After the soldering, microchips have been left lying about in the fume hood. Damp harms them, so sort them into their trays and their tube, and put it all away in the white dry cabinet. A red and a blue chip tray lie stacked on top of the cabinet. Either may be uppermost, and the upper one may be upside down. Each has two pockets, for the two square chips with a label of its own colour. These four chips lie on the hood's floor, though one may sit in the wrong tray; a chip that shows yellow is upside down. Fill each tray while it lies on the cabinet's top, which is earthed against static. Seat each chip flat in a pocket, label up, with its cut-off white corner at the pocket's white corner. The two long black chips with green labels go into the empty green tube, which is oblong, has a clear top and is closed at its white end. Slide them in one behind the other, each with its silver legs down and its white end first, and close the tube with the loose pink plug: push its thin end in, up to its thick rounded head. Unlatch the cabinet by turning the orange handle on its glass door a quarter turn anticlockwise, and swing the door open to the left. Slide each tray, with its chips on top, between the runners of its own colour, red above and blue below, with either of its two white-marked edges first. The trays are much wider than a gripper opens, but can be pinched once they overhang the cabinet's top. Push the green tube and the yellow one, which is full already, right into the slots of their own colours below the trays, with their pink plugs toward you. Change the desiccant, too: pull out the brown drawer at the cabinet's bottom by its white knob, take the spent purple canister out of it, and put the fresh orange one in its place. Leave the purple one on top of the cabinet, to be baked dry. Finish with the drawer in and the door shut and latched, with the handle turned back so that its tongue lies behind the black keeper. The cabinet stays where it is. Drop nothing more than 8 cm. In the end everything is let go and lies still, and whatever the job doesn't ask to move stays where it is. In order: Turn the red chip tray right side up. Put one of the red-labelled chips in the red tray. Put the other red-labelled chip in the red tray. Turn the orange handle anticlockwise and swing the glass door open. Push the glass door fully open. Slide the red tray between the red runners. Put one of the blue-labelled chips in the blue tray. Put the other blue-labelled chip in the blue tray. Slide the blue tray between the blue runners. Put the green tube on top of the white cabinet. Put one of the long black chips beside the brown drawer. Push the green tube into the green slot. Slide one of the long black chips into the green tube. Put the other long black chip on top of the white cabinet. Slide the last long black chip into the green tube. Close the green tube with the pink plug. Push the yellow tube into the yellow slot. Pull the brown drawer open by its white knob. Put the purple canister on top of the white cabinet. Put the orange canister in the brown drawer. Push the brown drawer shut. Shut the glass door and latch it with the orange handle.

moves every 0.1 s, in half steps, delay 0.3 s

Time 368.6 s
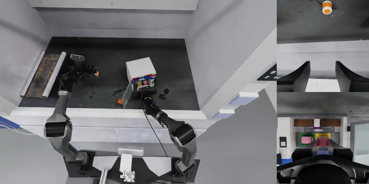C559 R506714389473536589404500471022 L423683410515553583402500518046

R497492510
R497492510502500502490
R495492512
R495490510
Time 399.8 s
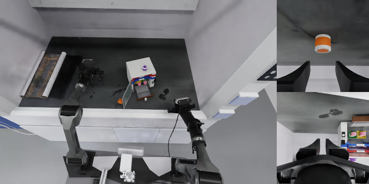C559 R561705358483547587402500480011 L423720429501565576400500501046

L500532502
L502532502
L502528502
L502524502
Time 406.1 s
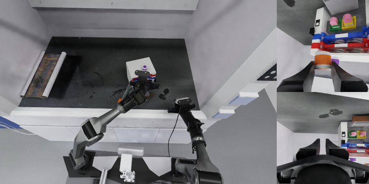C559 R561705358483547587402500480011 L517684380522557579402511519029

L479580517497474514490
L469578520497476518490
L465570520497478520490
L461556519499480520490
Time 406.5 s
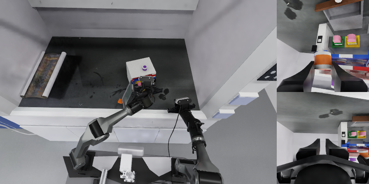C559 R561705358483547587402500480011 L520697380515561578401512510029

L459544519501480518490
L457532519503482518490
L459524517503484516490
L459518515503484518490
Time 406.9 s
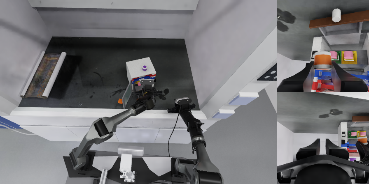C559 R561705358483547587402500480011 L520708381508565576400509504029

L457516515503484518490
L457516517503486518490
L457512517505486516490
L455512517505486516490
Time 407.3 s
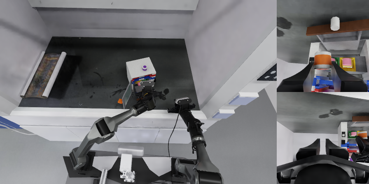C559 R561705358483547587402500480011 L519712381505566575400507501029

L457510517505486516490
L459504517505488516490
L461500515505488516490
L461498515505488516490
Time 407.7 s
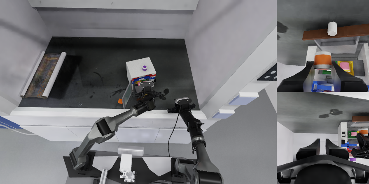C559 R561705358483547587402500480011 L518714381503567575400506499029

L463496515507488516490
L463494515507490516490
L467492512505490512490
L476494508503494508490
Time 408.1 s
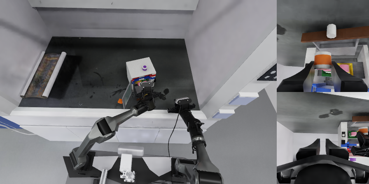C559 R561705358483547587402500480011 L517715382502567575400504498029

L486496503502496504490
L496498500
hold
hold
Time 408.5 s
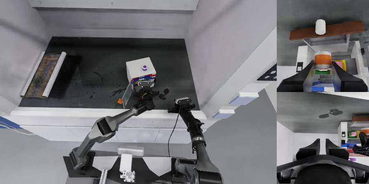C559 R561705358483547587402500480011 L513714383496565576400500494029

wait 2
L500510498
L500518500
L500526500
L504528502
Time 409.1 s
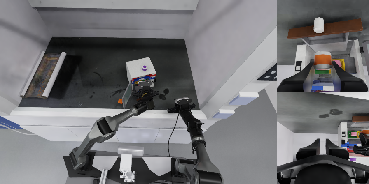C559 R561705358483547587402500480011 L513715384495565576400499494029

L506528502
L508518501
L508516501
L506516502
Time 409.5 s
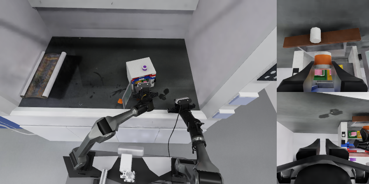C559 R561705358483547587402500480011 L512719383494565576400499493029

L506522502
L504524500
L504522500
L504520500
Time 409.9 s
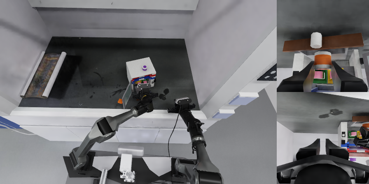C559 R561705358483547587402500480011 L512721384495564576400500493029

L506514502
L504510502
L504508500
L504506500
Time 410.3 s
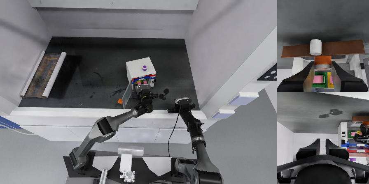C559 R561705358483547587402500480011 L512723384495564576400500493029

L504506500
L504506500
L502506500
L502504500
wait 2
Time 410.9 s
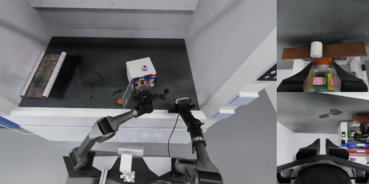C559 R561705358483547587402500480011 L513724384495564576400500494029

hold
L500500500498500500514
L500500500498500500513
L500500500500500500510
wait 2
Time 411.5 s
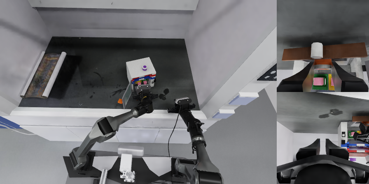C559 R561705358483547587402500480011 L513724384495564576400500494041

hold
L500488498
L500478496
L501454488
L503432480500502500500
L504416466500508500500
L507410455502516498500
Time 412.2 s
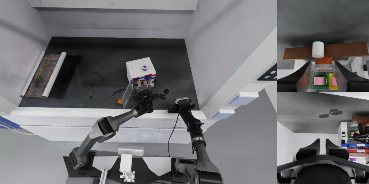C559 R561705358483547587402500480011 L513723384496564576400500494041

L511416453502518496500
R494502500498502500500 L507422449502522496500
R486506503496502502500 L502428448500524498500
R482508503 L502430444502526498500
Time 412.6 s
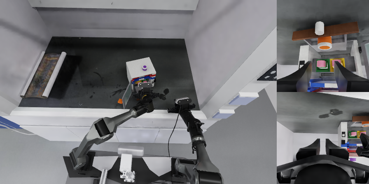C559 R561705358483547587402500480011 L514709378500564577400501500041

R488508505 L507448457502522498500
R477516510494502498500 L499450458502524498500
R465524514492504499500 L487450457500526498500
R453528517492504497500 L481442449502528498500
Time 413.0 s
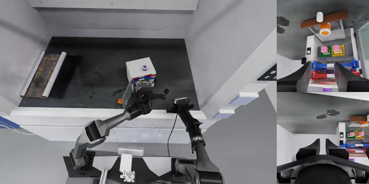C559 R558705358482548586402499480011 L513697371509563577401501511041

R469516516496504496500 L489456463502522496500
R463514519498504494500 L480464467502522496500
R451516521500502494500 L470470466500524498500
R439520524502500494500 L457468463500526498500
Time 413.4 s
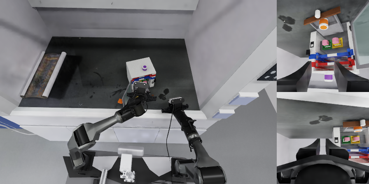C559 R551711359481553583402497480011 L508687364518563576402502521041

R457512521 L472474476502518498500
R457508521508500495500 L467482482502516496500
R447506524512498493500 L459490483502514496500
R436506526516496493500 L445492480500516496500
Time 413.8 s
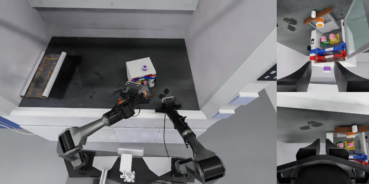C559 R541716361481557580402497479011 L500681358525563574405501531041

R456496525518498493500 L467494486500514496500
R458490525522498497500 L467500488502512496500
R452486527524498498500 L461506487502512494500
R440488528528498500500 L449508485504510494500
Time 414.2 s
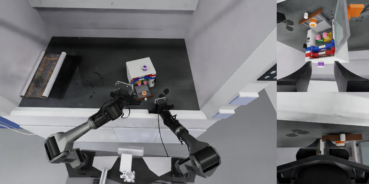C559 R530723362478559578403497475011 L488677355529562573407501536041

R454478527528498498500 L469506490502510494500
R466468526528498500500 L469508490504508494500
R474460526528498502500 L465514490504506494500
R474460526528498502500 L453516487505506492500
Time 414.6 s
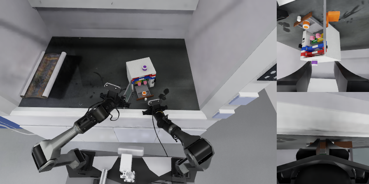C559 R522728362476557578404497473011 L476676351530561573407501538041

R480460523526498502500 L474514494503506492500
R487460521524500500500 L475516492505504492500
R493460518522500501500 L471518490505502490500
R495460516522500499500 L459522487507502489500
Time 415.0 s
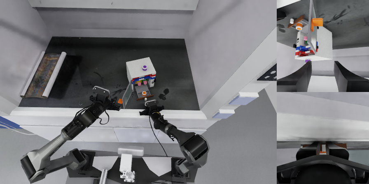C559 R518729363475554580404497472011 L464676348531558576407501537041

R497460516520500499500 L478518495505504490500
R497460518520500499500 L480522493507502489500
R501462518520500499500 L475526490511500489500
R503466516518500499500 L463528486513498489500
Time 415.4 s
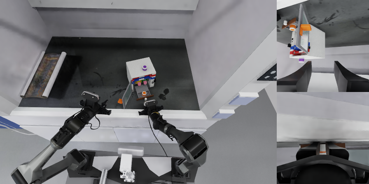C559 R517729363474554580404497472011 L453677343530554579406501535041

R501472512512502501500 L482522495509500489500
R502482506508502501500 L484524495511498489500
R502488504 L479530491515496489500
R502492502 L469536486517492487500
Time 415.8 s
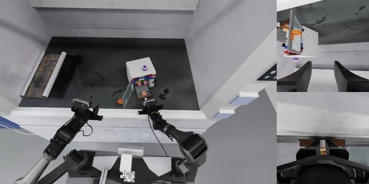C559 R517726365475548584404500471011 L442681338527548583405500531041

R502496500 L482528497515496489500
L486532497515494491500
L486540497519492489500
L477548492521490489500
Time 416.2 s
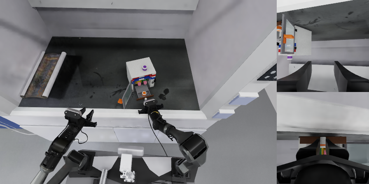C559 R517725366475547585404500472011 L433686332523539589403499525041

L488534501517492489500
L492532507515492491500
L497532508515492491500
L497534508515492491500
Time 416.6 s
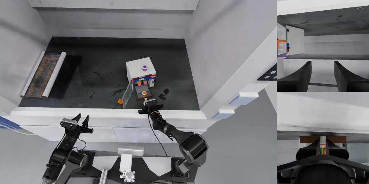C559 R517724366475547585404499472011 L427694327517529594402497518041

L501530510513494491500
L503522512511496489500
L507510514509498489500
L507506514507500489500
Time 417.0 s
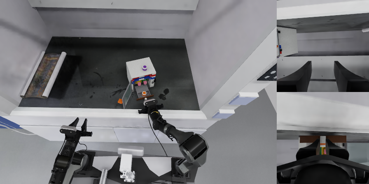C559 R517724366475546585404500472011 L423701326510521597401496511041

L507502514507500489500
L505502514505498490500
L505502516505498490500
L505502516507498487500
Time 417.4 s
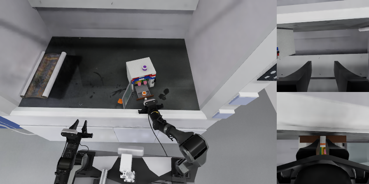C559 R517724366475546585404500472011 L422705325508518598401494509041

L505502514507500487500
L507496514505500488500
L507490516503502488500
L509486515503502488500
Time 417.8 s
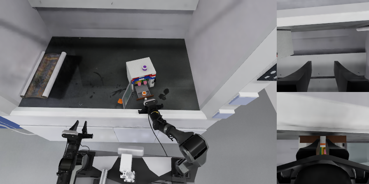C559 R517724366475546585404500472011 L421708325506516599400494507041

L509486515503502488500
L509488515503502488500
L509488515503502488500
L507490514501502490500
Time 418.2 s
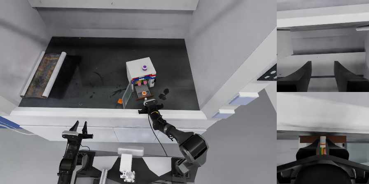C559 R517725366475547585404500472011 L421708325505515599400494507041

L505494512500500494500
L503494508
L500494504
L500496502
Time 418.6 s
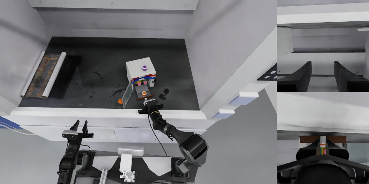C559 R517724366475547585404500472011 L422707326507514599400498507041

L500496500
hold
hold
R497502508
